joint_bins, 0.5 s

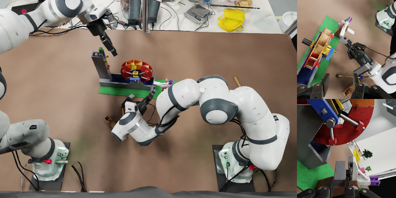R joints 59 50 29 -95 -80 72 79, 331 -41 126, 83 -51 -22, -2 -42 91, 22. L joints 16 2 -43 -106 -33 101 49, 429 159 382, -31 -47 -83, -85 -26 47, 48. Camera -186 -5 1092, 45 -1 -90, 1 -100 2

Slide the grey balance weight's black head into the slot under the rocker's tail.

125 127 128 127 125 130 126 0 128 128 128 128 128 128 128 139
